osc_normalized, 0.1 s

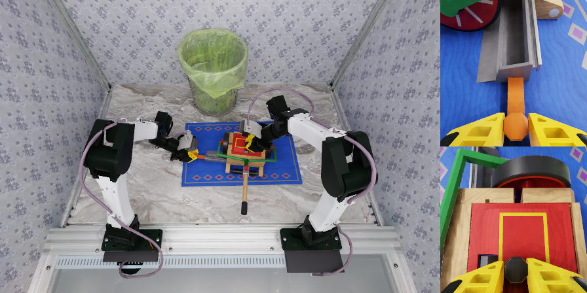R 339 -110 95, 8 61 -79, 99 -13 0, 17. L 326 107 29, -10 -78 -62, -99 12 1, 17. Camera -112 -2 853, 50 0 -87, 0 -100 -1

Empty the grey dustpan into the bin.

[0.000, 0.000, 0.000, 0.000, 0.000, 0.000, 1.00, -0.005, -0.042, 0.002, 0.003, -0.003, -0.004, 1.00]
